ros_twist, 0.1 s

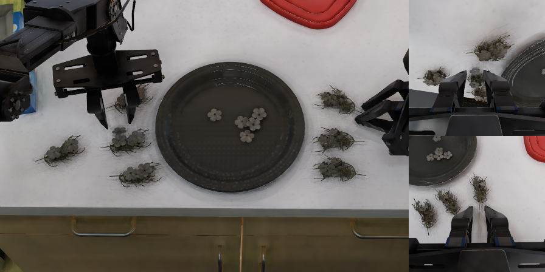R 499 -197 17, 35 65 -67, 88 -48 -1, 21. L 479 177 31, -18 0 -98, 22 -97 -4, 31. Camera -1 -1 852, 48 5 -88, 3 -100 -4

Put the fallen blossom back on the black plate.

right_twist: {linear: {x: 0.000, y: 0.000, z: 0.000}, angular: {x: 0.00, y: 0.00, z: 0.00}}
right_gripper: {position: 0.020}
left_twist: {linear: {x: -0.001, y: 0.001, z: 0.010}, angular: {x: 0.00, y: 0.00, z: 0.00}}
left_gripper: {position: 0.031}
